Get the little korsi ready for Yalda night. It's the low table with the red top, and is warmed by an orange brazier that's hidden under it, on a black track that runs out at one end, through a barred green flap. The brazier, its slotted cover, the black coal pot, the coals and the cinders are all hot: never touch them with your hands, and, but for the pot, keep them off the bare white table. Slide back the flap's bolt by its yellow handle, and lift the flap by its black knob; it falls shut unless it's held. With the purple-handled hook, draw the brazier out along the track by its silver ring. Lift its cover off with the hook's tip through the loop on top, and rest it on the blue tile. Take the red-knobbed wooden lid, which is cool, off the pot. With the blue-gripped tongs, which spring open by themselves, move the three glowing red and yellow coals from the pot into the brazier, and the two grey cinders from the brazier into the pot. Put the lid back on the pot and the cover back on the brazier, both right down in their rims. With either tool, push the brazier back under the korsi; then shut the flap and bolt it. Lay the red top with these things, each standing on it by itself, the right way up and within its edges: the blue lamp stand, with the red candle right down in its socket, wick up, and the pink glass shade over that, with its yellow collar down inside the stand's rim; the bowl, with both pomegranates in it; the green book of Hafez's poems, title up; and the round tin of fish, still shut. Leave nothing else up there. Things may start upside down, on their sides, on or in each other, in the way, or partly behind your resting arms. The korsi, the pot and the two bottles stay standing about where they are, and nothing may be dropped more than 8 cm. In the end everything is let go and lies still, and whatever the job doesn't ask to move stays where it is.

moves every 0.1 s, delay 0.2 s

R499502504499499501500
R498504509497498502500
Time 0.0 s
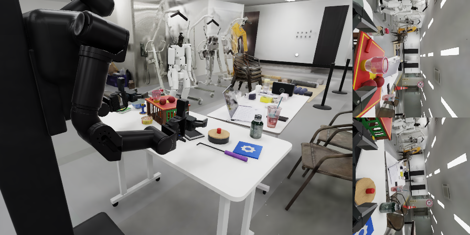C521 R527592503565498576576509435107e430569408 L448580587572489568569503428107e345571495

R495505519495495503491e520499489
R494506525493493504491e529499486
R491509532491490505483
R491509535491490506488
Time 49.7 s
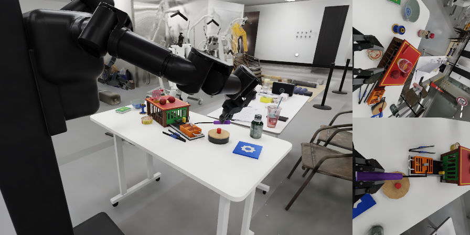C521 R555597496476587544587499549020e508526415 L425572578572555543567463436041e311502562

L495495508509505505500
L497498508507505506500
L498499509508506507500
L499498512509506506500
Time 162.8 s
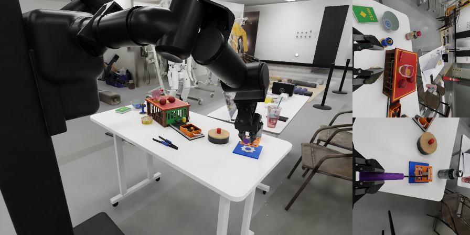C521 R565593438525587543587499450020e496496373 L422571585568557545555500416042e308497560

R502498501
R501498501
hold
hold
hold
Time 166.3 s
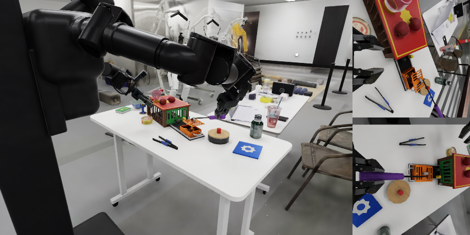C521 R546588489478587544589499546020e508516399 L462594554572568510514500401042e343529571

R497509504500498500490
R497507503
R498507501
R498509500
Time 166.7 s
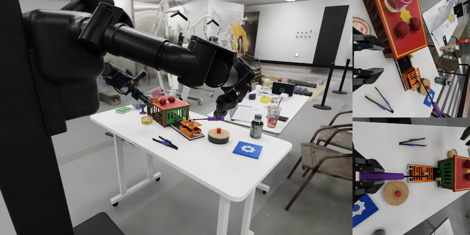C521 R546591490477587544588499548020e508518401 L462594554572568510514500401042e343529571

R498509500
R498507500
R498504501
R498503500
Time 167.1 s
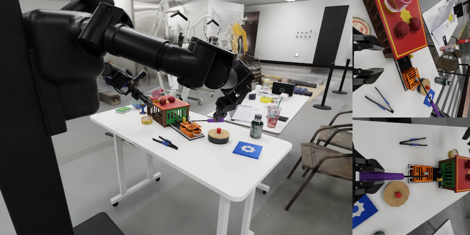C521 R546593490477587544588499548020e508519401 L462594554572568510514500401042e343529571

R498503500
R498503500
R499502500
hold
hold
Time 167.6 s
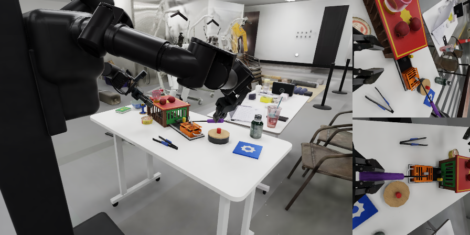C521 R546593490477587544588499548020e508519402 L462594554572568510514500401042e343529571

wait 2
R501500501
R502500501500498500490
R503500501
R504499502500498500490
R503500501
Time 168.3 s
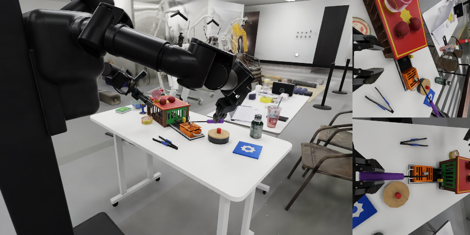C521 R546594490476587543587499550020e508519403 L462594554572568510514500401042e343529571

R502501501
R501503500
R500505501
R500507500
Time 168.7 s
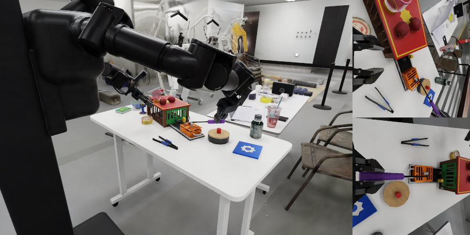C521 R547594491475587543586499551020e508520404 L462594554572568510514500401042e343529571

R500507500
R500507500
R500507500
R500506499
